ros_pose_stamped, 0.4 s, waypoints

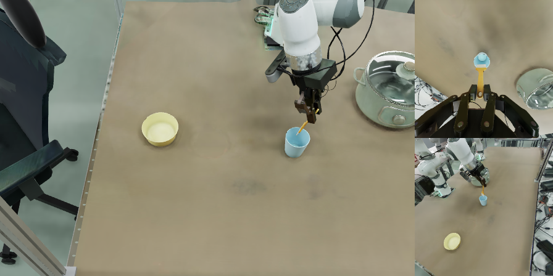R 547 -5 224, 19 30 -93, -85 53 0, 17. Camera 1285 -299 1212, -55 -1 -84, -2 100 1
pose: {position: {x: 0.5467, y: -0.0046, z: 0.2242}, orientation: {x: -0.478, y: 0.859, z: 0.088, w: 0.160}}
gripper: {position: 0.0167}

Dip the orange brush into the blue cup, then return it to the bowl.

pose: {position: {x: 0.5480, y: -0.0067, z: 0.1223}, orientation: {x: -0.478, y: 0.860, z: 0.088, w: 0.157}}
gripper: {position: 0.0000}
